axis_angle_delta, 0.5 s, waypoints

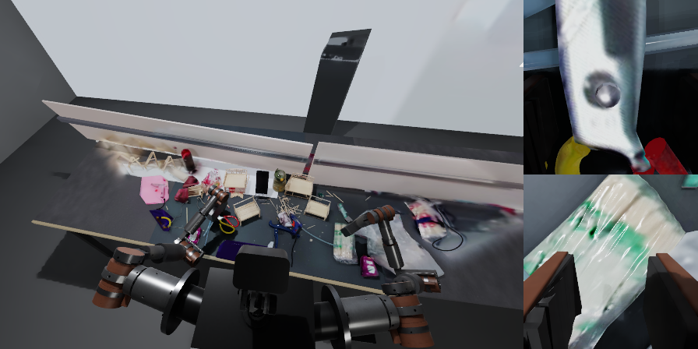R 456 -454 143, 28 -1 -96, 59 -79 18, 27. L 504 292 19, 0 0 -100, 91 -41 0, 47. Camera -130 -2 1259, 63 4 -78, 11 -99 3

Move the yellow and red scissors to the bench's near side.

right gripper: 2.6
left position: -0.1 0.1 0.2; rotation: -0.21 -0.87 -0.44 0.3; gripper: 0.0
